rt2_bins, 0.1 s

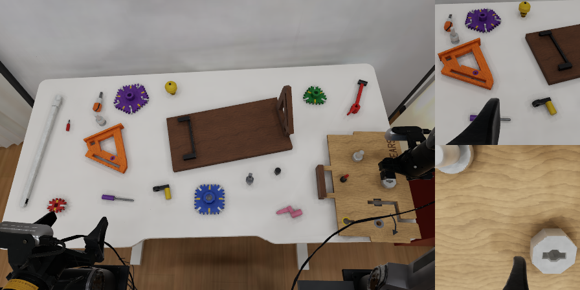R 280 -440 82, 0 0 -100, -2 -100 0, 58. L 109 291 321, 83 -9 -55, -8 -100 4, 100. Camera 14 -10 873, 41 6 -91, 2 -100 -6

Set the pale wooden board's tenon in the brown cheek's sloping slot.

0 128 128 124 128 128 128 107 128 128 128 128 128 128 0
